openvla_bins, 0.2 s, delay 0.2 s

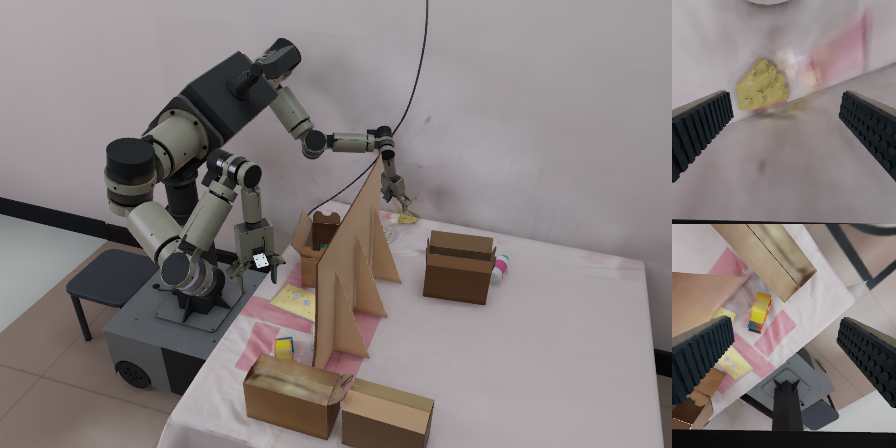R -191 154 1445, -2 83 56, -90 23 -38, 76. L 238 -70 2311, 20 57 80, -73 -46 51, 76. Camera 1325, 0 -83 -56

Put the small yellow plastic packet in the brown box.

128 128 128 128 128 128 255 135 134 128 125 128 121 254
